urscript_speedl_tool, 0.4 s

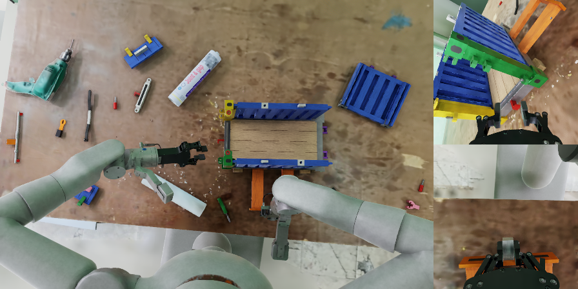R 175 1102 -95, 0 96 -29, -100 1 2, 16. L -48 1043 97, 94 33 12, -21 79 -58, 31. Camera 1150, 0 99 12, 100 0 0

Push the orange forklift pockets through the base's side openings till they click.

speedl(in_tool([-0.022, -0.001, -0.006, 0.01, -0.18, -0.01]), a=5) # right
rq_move(255) # right
speedl(in_tool([0.000, 0.000, 0.000, 0.00, 0.00, 0.00]), a=5) # left
rq_move(141) # left
